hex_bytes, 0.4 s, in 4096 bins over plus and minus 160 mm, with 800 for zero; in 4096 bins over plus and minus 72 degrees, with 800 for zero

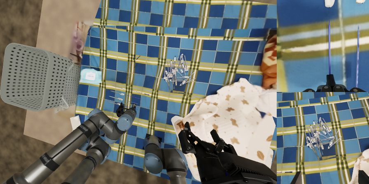R 177 343 -140, 13 86 49, 97 0 -26, 88. L -128 760 -183, 0 100 1, 24 -1 97, 1. Camera 781, -12 99 -5, 99 12 0

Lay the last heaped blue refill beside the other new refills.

8008008008008008000008038038048057FB807C3F
